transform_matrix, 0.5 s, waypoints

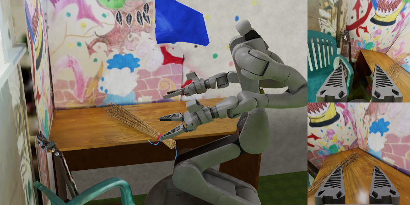R 386 -235 145, 94 -3 -34, -8 -99 -13, 119. L 357 267 155, 93 2 -36, 14 -94 31, 118. Camera 195 1716 815, 13 -93 -34, -99 -14 0
right matrix: 0.327 -0.080 0.942 0.386 -0.150 -0.988 -0.032 -0.235 0.933 -0.131 -0.335 0.145; gripper: 0.119
left matrix: 0.334 0.139 0.932 0.357 0.336 -0.941 0.020 0.267 0.881 0.307 -0.361 0.155; gripper: 0.118

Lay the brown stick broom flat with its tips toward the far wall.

right matrix: 0.351 -0.135 0.927 0.479 -0.286 -0.958 -0.031 -0.072 0.892 -0.254 -0.375 0.098
